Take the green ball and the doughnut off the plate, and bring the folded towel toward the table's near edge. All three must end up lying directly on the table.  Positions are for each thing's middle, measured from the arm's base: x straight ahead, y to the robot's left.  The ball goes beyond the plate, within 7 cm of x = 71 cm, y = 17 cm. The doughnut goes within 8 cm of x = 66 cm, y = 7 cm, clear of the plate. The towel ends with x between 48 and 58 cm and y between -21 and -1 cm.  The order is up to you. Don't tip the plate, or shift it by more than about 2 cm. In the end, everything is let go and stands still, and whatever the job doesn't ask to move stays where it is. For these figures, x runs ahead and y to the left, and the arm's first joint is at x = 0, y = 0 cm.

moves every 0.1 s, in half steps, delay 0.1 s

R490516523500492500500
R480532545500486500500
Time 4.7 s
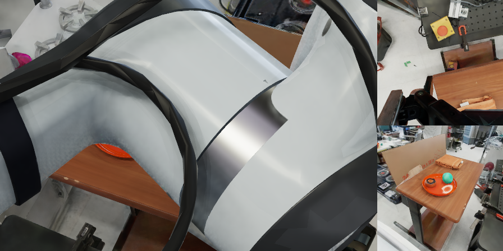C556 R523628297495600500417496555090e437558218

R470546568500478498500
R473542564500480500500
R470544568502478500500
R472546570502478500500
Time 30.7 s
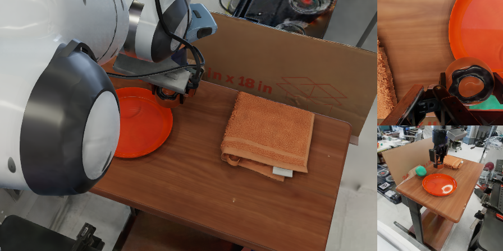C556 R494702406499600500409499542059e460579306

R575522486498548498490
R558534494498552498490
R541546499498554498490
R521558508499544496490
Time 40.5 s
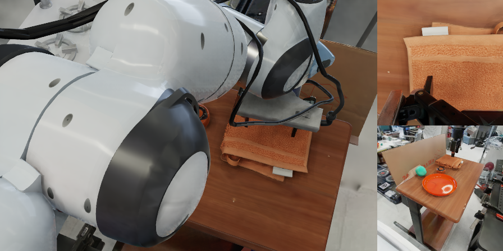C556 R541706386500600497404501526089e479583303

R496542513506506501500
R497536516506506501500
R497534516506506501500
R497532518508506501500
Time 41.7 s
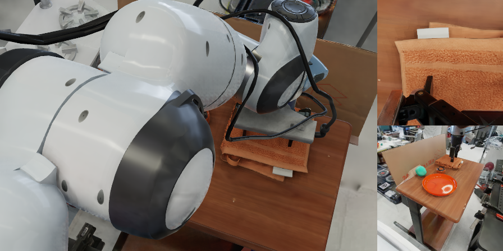C556 R541713386501600497404501526089e480586305

R497512516506506503500
R500512514506506501500
R500510512504504501500
R501506508
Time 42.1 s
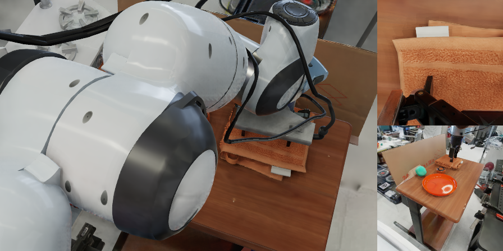C556 R540715387500600500404500528089e480587305

R501502504
hold
hold
hold
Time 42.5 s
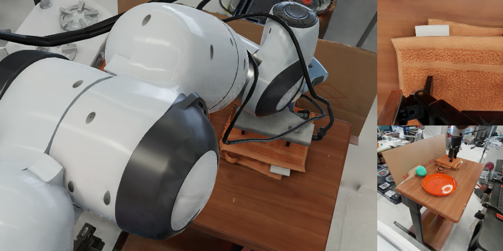C556 R540715388500600500404500529089e480587306

hold
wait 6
R494500487
R488500474
R479500454
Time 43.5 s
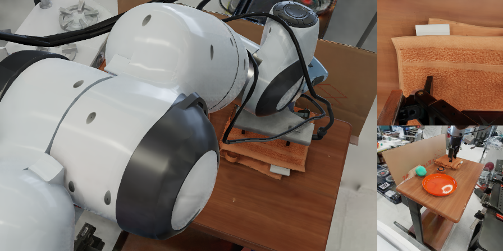C556 R541715388500600500404500529089e480587305

R471498434
R460498412
R451496396
R445496385
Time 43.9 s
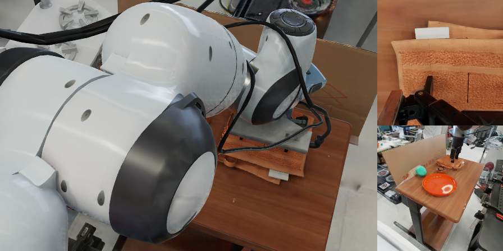C556 R538715380500600501405500530089e479582302

R441496380
R443496383
R447496392
R456494403
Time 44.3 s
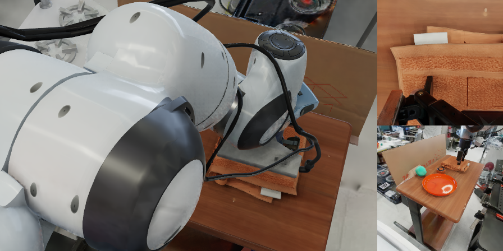C556 R533715370500600500405500531089e477577298

R466494423
R471496432498494500500
R476496441500494500500
R477496445500494498500
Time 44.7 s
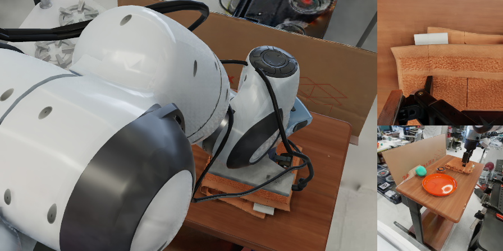C556 R529715363499600500405499531089e475573294

R478496448500494498500
R478496450498494500500
R478494450498494500500
R480494452498494500500
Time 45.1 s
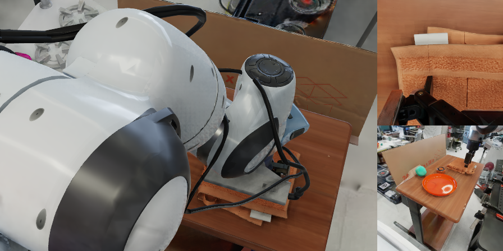C556 R528715360499600500405499532089e474571292

R481494454500492498500
R485496459500492498500
R488496465500492498500
R489496468498494500500
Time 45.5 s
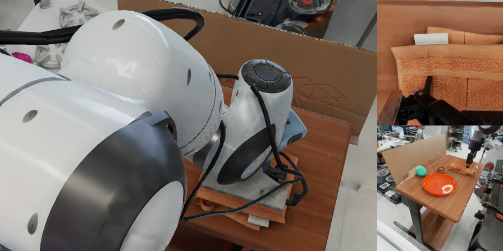C556 R527715358500600501405499531089e474570291

R491496472498494500500
R491494472498494500500
R491494472498494500500
R492494474
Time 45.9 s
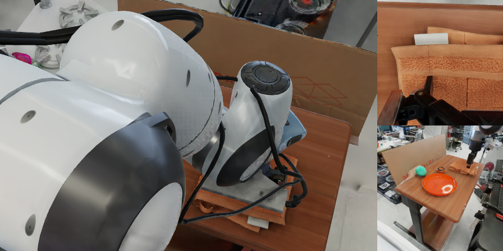C556 R526715356499600500405499530089e474569290

R493496483
R497496491
hold
R501496504
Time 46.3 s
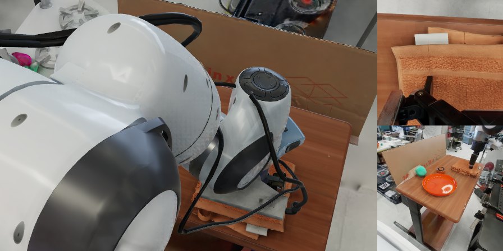C556 R525715353499600499404499529089e473568289

R503498507
R503498507
R503498507
R501498506
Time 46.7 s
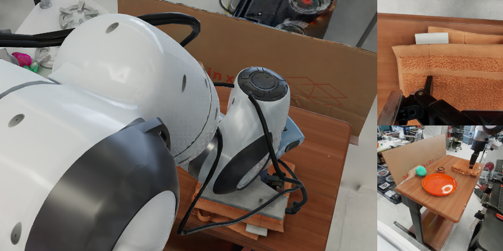C556 R525715354500600500404500528089e473568289

R501500506
R501500504
R501500504
R503500505
R502500502
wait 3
R500454500
R500408500
